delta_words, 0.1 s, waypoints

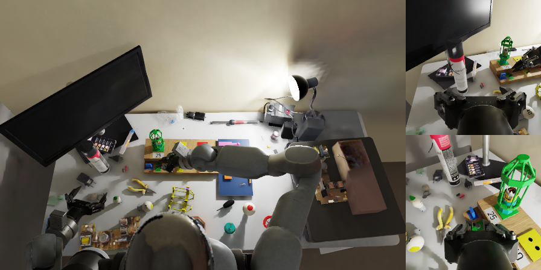R -167 1229 470, -65 73 21, 40 10 91, 25. L -389 1112 318, 18 56 81, 97 3 -24, 102. Camera 1305, 2 90 44, 100 -2 0

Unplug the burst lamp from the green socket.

R right 10 up 14 away 14 tipaway 5 cw 6 tipleft 4 open 34
